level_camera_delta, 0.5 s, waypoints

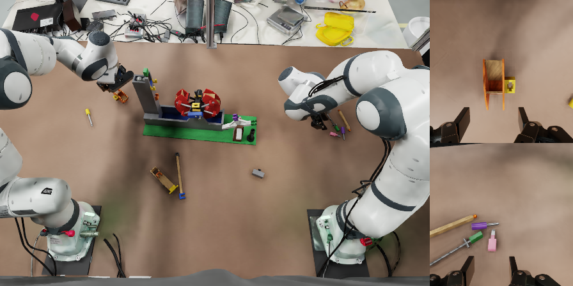R 519 1010 607, 68 71 -21, -29 0 -96, 46. L -457 997 794, -19 97 17, -67 0 -74, 66. Camera 1092, 2 90 45, 100 -2 0

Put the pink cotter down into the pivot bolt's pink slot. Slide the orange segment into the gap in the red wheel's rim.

R535534496500503500499 L490551511501499500500
